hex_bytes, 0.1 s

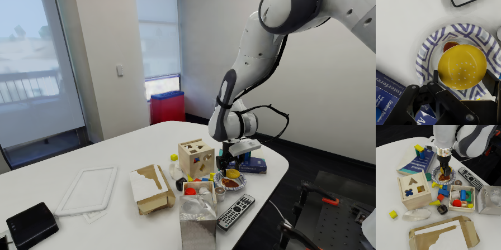R 176 541 768, 3 100 -2, -91 2 -42, 67. Camera 612, -1 37 93, 100 4 0

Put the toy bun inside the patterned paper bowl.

7F98008427FB7F3801B0A
